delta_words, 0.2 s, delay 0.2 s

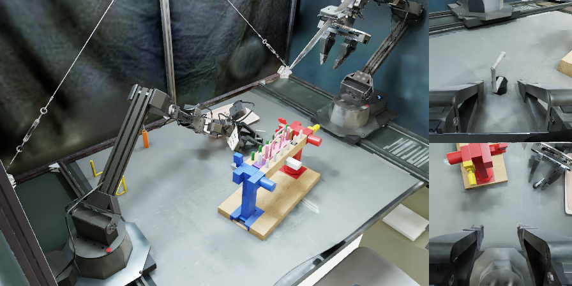R 336 452 988, -34 90 -27, -62 1 79, 36. L 151 744 1003, 92 37 12, 12 2 -99, 44. Camera 755, 0 60 80, 100 0 0

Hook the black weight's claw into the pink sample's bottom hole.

R right 0 open 1 L right 1 tipnear 1 close 44
